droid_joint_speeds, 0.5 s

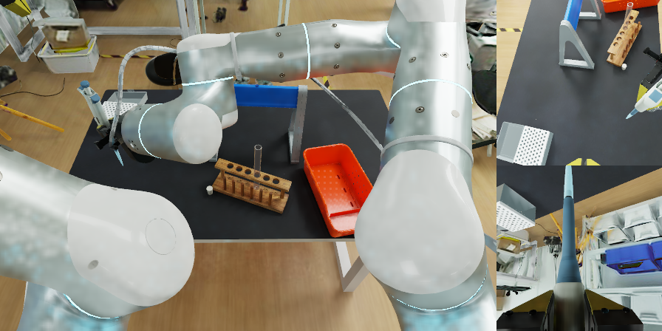R joints -123 23 27 113 -138 48 -21, 624 355 304, 55 70 -46, -79 61 -2, 22. L joints 141 93 18 80 19 1 18, 720 471 540, 11 -30 -95, -99 -8 -8, 0. Camera 60 27 839, 63 -2 -77, -2 -100 1

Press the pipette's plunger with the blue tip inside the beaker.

[0.00, 0.23, -0.12, 0.39, 0.07, 0.09, 0.07, 1.00, 0.00, 0.00, 0.00, 0.00, 0.00, 0.00, 0.00, 1.00]
